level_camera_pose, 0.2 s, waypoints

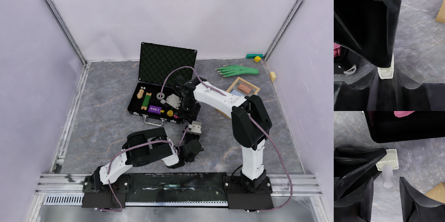R 100 790 405, -8 100 2, 36 1 93, 37. L 104 838 389, 20 10 97, 98 2 -20, 21. Camera 859, -2 87 50, 100 3 0
R525698351492600502536501593037 L526710347520510597598502480021

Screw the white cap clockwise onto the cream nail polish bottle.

R528697350502600500540500592038 L526710347520510598598502480000
